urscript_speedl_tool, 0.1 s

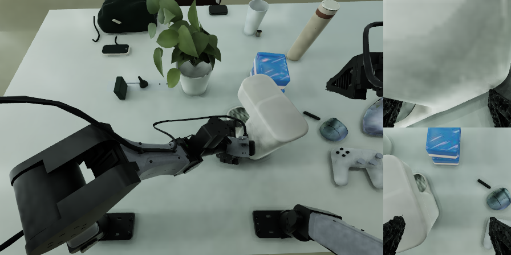R 318 251 196, -4 88 46, 100 4 2, 93. L 164 513 174, 83 47 29, 6 45 -89, 93. Camera 550, -1 92 39, 100 1 0

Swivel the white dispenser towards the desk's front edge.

speedl(in_tool([0.012, 0.010, -0.005, -0.06, 0.08, -0.03]), a=5) # right
rq_move(1) # right
speedl(in_tool([0.039, 0.041, 0.033, 0.24, -0.15, -0.12]), a=5) # left
rq_move(0) # left
